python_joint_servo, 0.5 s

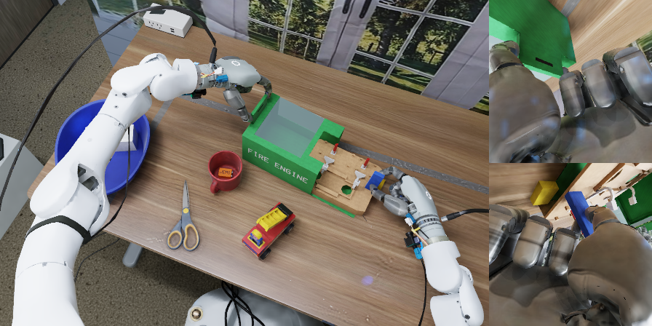R joints -43 -30 -19 -70 -13 18 10, 638 -138 70, 20 75 -64, -97 24 -2, 8, tips -50 -153 229, -49 -168 230, -23 -142 136, -2 -144 133, 17 -151 126. L joints 2 39 45 -49 27 -38 -28, 694 204 155, -1 -18 -98, 98 -18 2, 68, tips -86 126 221, -89 208 222, -45 148 126, -24 150 123, -4 157 116. Camera 111 14 1034, 43 16 -89, 35 -94 0
right.servo_j([-0.746, -0.516, -0.334, -1.226, -0.222, 0.319, 0.177])
right.gripper.move(0.008)
right.move_thumb(-0.050, -0.153, 0.229)
right.move_index(-0.049, -0.168, 0.230)
right.move_middle(-0.023, -0.142, 0.136)
right.move_ring(-0.002, -0.144, 0.133)
right.move_little(0.017, -0.151, 0.126)
left.servo_j([0.032, 0.677, 0.792, -0.864, 0.465, -0.663, -0.493])
left.gripper.move(0.068)
left.move_thumb(-0.086, 0.126, 0.221)
left.move_index(-0.089, 0.208, 0.222)
left.move_middle(-0.045, 0.148, 0.126)
left.move_ring(-0.024, 0.150, 0.123)
left.move_little(-0.004, 0.157, 0.116)

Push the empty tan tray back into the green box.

right.servo_j([-0.708, -0.416, -0.402, -1.259, -0.295, 0.211, 0.132])
right.gripper.move(0.000)
right.move_thumb(-0.050, -0.153, 0.230)
right.move_index(-0.049, -0.167, 0.230)
left.servo_j([0.032, 0.677, 0.791, -0.864, 0.465, -0.660, -0.492])
left.gripper.move(0.024)
